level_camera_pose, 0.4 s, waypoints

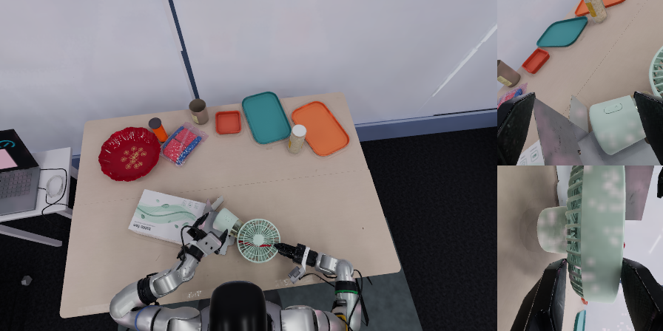R 82 995 140, -92 20 34, -18 -98 7, 38. L -114 888 199, 47 31 83, 67 49 -56, 77. Camera 1076, -1 91 41, 100 1 0
R521749285408520534482402507038 L472722300547531583567549444077

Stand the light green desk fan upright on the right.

R521749285408520534482402507000 L474727301547552571541559430079
